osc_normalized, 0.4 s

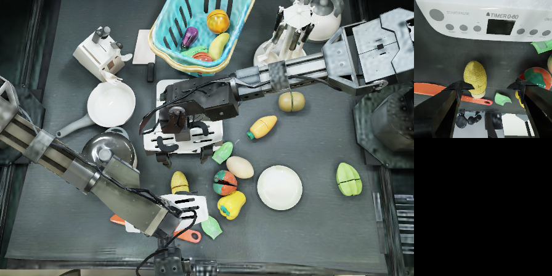R -99 23 68, -22 -2 -98, 13 -99 -1, 61. L -199 49 68, 16 -5 -99, 15 -99 7, 65. Camera -296 -23 818, 32 0 -95, 1 -100 0

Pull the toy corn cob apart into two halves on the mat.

[-0.058, 0.047, -0.030, -0.033, 0.032, 0.021, -0.87, 0.050, -0.028, -0.032, 0.105, -0.096, 0.026, -0.85]
